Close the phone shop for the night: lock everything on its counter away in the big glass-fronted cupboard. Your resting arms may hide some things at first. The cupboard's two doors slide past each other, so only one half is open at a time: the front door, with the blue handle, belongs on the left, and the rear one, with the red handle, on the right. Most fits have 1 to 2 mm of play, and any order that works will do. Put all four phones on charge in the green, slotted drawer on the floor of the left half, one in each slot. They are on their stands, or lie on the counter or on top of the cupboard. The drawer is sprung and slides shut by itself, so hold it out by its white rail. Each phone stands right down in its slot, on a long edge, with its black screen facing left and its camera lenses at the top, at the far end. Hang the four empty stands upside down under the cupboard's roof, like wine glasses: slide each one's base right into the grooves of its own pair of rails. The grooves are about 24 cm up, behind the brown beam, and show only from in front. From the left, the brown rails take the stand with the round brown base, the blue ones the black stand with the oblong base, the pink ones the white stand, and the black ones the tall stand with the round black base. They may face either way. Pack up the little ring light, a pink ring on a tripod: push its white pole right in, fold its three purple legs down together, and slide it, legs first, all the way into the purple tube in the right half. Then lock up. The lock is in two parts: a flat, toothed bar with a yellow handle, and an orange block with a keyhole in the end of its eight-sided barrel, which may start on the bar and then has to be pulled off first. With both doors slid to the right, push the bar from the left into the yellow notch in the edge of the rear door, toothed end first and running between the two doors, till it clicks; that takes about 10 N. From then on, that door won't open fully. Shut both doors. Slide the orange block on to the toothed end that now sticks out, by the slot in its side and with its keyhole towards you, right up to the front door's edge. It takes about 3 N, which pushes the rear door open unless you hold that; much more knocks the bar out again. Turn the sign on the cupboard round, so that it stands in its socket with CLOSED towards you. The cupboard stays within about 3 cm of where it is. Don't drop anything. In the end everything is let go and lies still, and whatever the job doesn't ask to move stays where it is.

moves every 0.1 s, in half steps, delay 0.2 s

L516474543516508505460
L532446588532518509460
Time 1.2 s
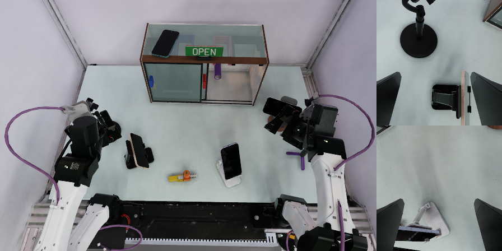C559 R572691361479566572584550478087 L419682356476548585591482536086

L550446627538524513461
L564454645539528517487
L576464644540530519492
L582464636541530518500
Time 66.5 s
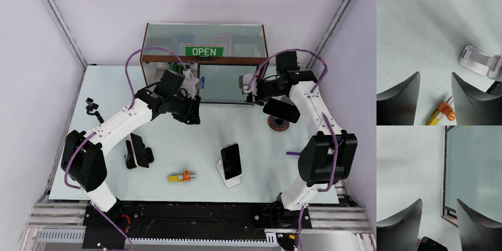C559 R548685395427562530503459591041 L503693371566570527567462436039

R473486479495486512500 L554484370483556472500
R476484484497488511500 L547500403487540479500
R477484488499488511500 L546512427493528483500
R481484491500490508500 L539526444493520492500
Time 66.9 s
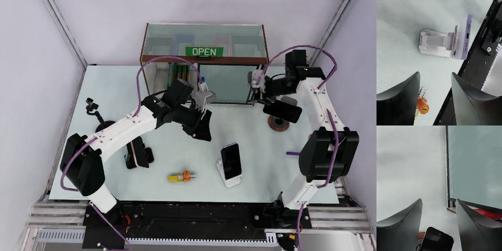C559 R552685394426562528506465593041 L513691353577563503544450425039

R486488496500494506500 L534538454491516499500
R493494498 L520536464490512501500
L511534474490508501500
L502522479492506500500
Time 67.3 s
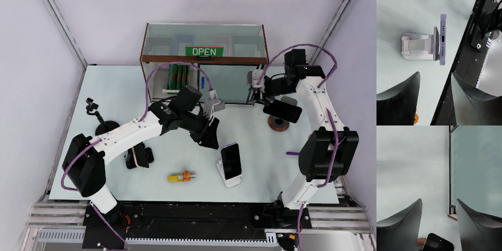C559 R549683393423559525503465594041 L519692347579561496536448422039

R503502503 L500516479493506498500
R503500503 L497516478494506500500
L497518478494506500500
L497514478494506500500
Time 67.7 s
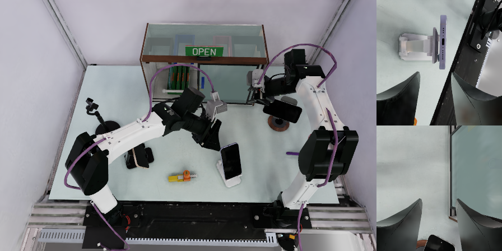C559 R549683393422558524503466594041 L520694347579561495536447423039

L499504484495506497500
L501496489497506497500
L501494496
hold
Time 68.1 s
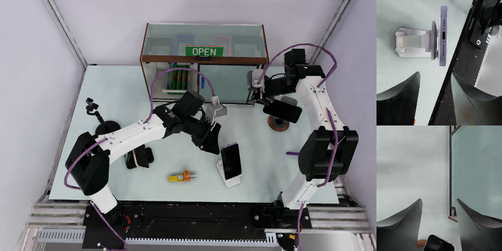C559 R549683393422558524503466594041 L520696344579561492535445424039

hold
hold
L499498504
hold
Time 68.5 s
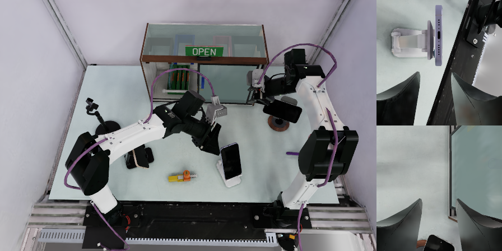C559 R549683393422558524503466594041 L520696343579560490533444424039

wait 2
L508502500504498501500
L518504497
L526510496
L531518499505496503500
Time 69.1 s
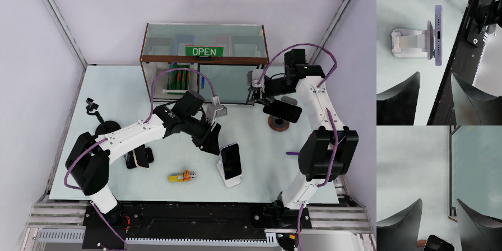C559 R549683393422558524503466594041 L520696343579560490533444423039

L525518505503494503500
L524522509501492504500
L522520510501492504500
L524518509501492502500
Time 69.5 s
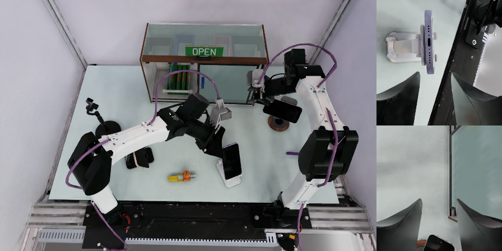C559 R549683393422558524503466594041 L523697341579560489531446422039

L525518507501494502500
L524516509501494502500
L524516509503492501500
L522512510503492501500
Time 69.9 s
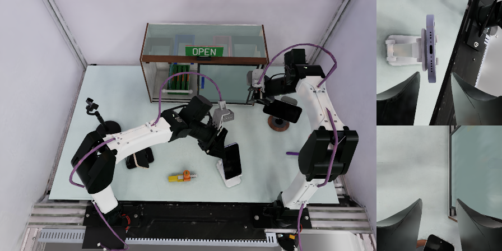C559 R549683393422558524503466594041 L525699341579561489531446422039

L520506510502492499500
L514506510502494499500
L512506511501494502500
L509506510501494502500
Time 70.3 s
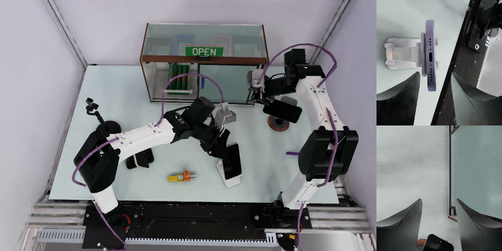C559 R549683393423558524503465594041 L527700341579560490531446422039

L509506510501494502460
L509502508501494502460
L508496506502496499475
L506496505502496499491
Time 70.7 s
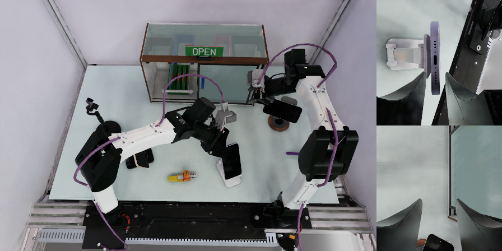C559 R549683393423558524503465594041 L528701342579561491533446422017

L504496505502498499491
L504496505501498497491
L502496506
L501496504
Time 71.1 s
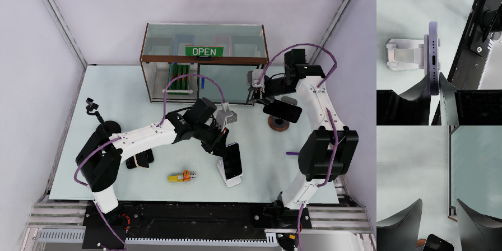C559 R549683393423558524503465594041 L528702342578562492534446423009

L501496504
L501496504
L501496502
L501496502
L500496500
hold
L501498496
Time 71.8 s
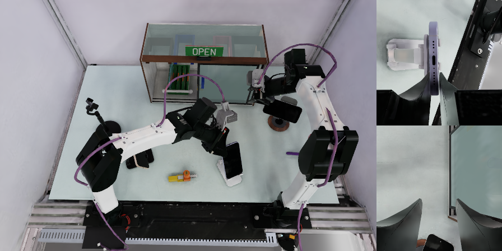C559 R549683393423559524503465594041 L528701342579561493534447423009

L499500496
L499500496
hold
L499500496
L499500496
L499500496
L499500496
L499500496
L499500496
L499500496
L499500496
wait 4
L493490498497502503491
L487482498495502506491
L482464502495504506491
L480446504495504506491
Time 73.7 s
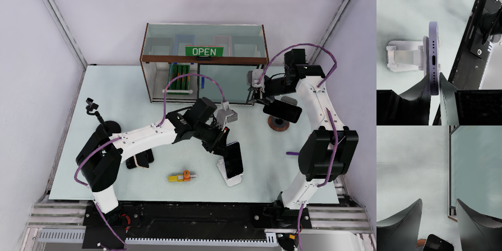C559 R549683393423559524503465594041 L529701342579561493534447423009

L477422501499510503491
L473408494503516501491
L466394492513528494491
L458384494522536489491
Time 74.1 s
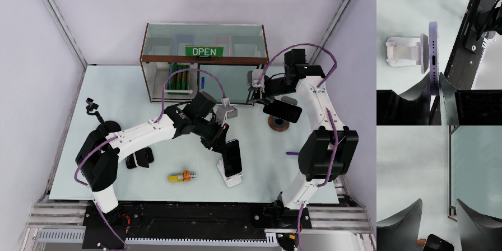C559 R549683393423559524503465594041 L527695343578562490534445423009

R464488478493498519500 L447386512535542478491
R429474455485498538500 L441388531545542471491
R406474421475494548500 L438414557560540464491
R394472391468490552500 L442434577573538458491
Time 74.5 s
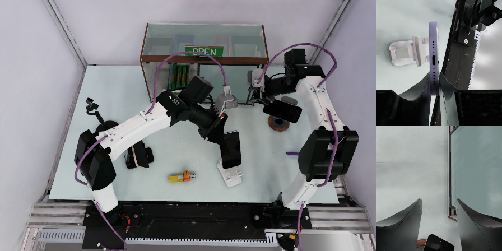C559 R548683393422557524505467594041 L523681345580558485519452414009

R407468391471488547500 L441464594583532457491
R421470403473490542500 L440486603589528457491
R435488434480496529500 L433526594573516471491
R443506459485500519500 L429546587555508483491
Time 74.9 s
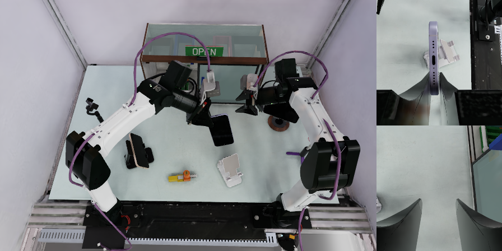C559 R535682380412544515507481598041 L514674359587548490501478402009

R442520468487496512500 L454528554539506490491
R440526469486492509500 L479502526527506492491
R459520475490494507500 L502482506520508492491
R478514482493496504500 L507480496515510493491
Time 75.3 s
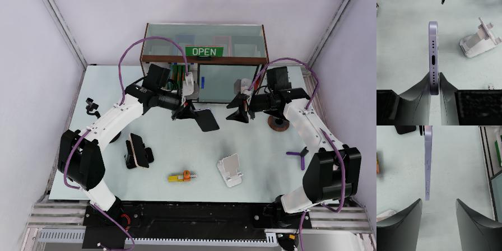C559 R527683373408538510507490599041 L503683372590544500500499400009

R495510489 L503484491509508495491
R496508489 L503486489507506496491
R499510490 L501488489505504496491
R499510490 L501490491
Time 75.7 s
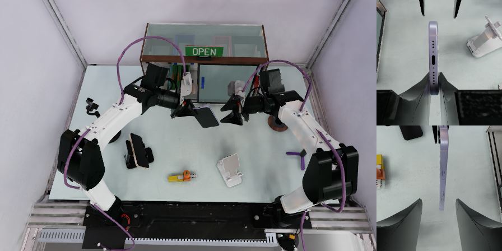C559 R523684372407537508505493600041 L503682373591542500498505400009

R499508490 L503492495
R500502492
R498496494
R498494494
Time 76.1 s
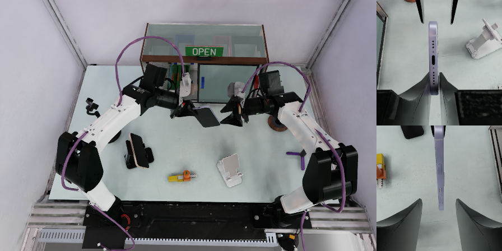C559 R523685371407537507506494600041 L503680372591541500497507400009

R498494494
R499496496
R499496498
hold
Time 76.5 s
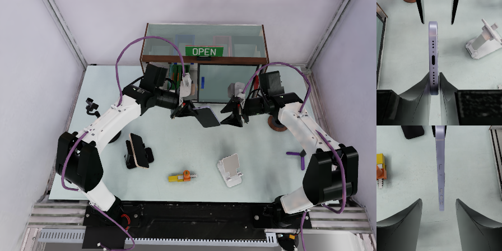C559 R523685371407537507505494600041 L503680372591541500497507400009

hold
hold
hold
hold
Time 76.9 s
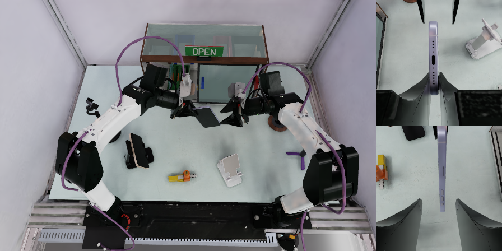C559 R522685371407536507505494600041 L503680372591541500497507400009

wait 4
R489502505501498502500
R480500508
R472504511
R464508511
R466514513
R471520513
R477524514
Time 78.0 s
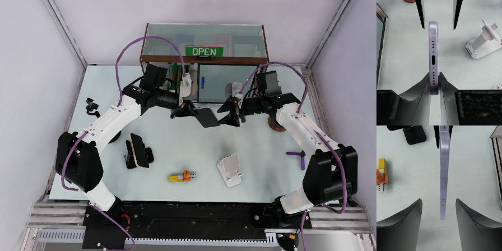C559 R519684370406535505503492600041 L503680372591541500497507400009

R479528515499504496500
R482528516499506496500
R483530518498506494500
R485530517498508494500
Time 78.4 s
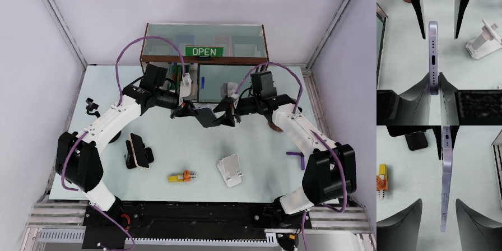C559 R515684370406533503501492600041 L503680372591541500497507400009

R491526518498508494500
R495524516498508494500
R498524515498508494500
R500524515498508494500
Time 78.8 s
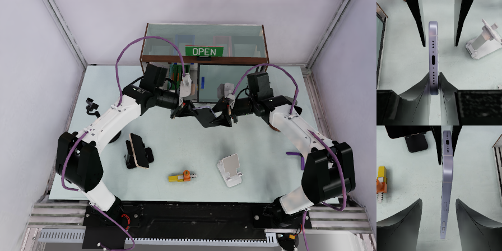C559 R513684370405532503501492600041 L503680372591541500497507400009

R500524513498506492460
R500524513498506492460
R500520513498506494474
R499516504499502496491 L499498504
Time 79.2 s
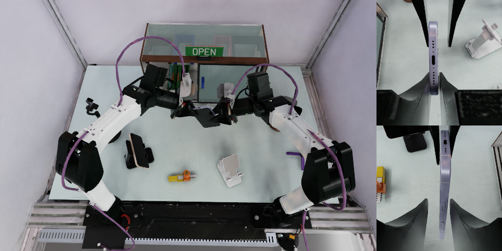C559 R513685371406533505502492600018 L503681371591541499496507400009

R499512503501502496491 L499494503
R501512502501502496491 L498494501
R501512502 L500494500
R500510500 L500494500
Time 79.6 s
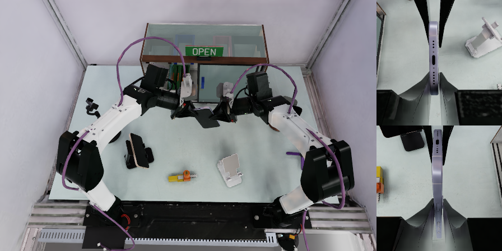C559 R513686372406534506504493600010 L503682372591542500497506400009

R500510500 L500494500
R500510500 L500494500
R499508498 L501492497
R499508498 L501494497
R499508498 L501494497
R499508498 L501494497
R501508497 L501494497499502498531
R501508497 L501494497499502498531
R501506497 L501496497499502498527
